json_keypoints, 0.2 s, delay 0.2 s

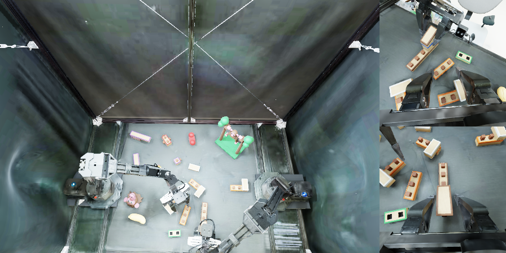R -188 -80 53, 69 -8 -72, -12 -99 0, 45. L -105 29 91, -65 -37 -66, -54 84 7, 51. Camera -223 8 1241, 45 -1 -89, 1 -100 2
{"right": {"points": [-270.8, -71.1, 139.3, -184.0, -48.1, 53.3, -191.5, -112.6, 53.0]}, "left": {"points": [-26.6, 73.3, 170.2, -124.5, 58.5, 93.6, -85.8, -1.0, 88.6]}}

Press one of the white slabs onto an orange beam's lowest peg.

{"right": {"points": [-288.7, -69.7, 167.7, -201.0, -43.7, 83.2, -208.4, -109.9, 81.4]}, "left": {"points": [65.1, 48.0, 173.3, -11.4, 15.6, 79.5, 46.9, -26.4, 74.2]}}
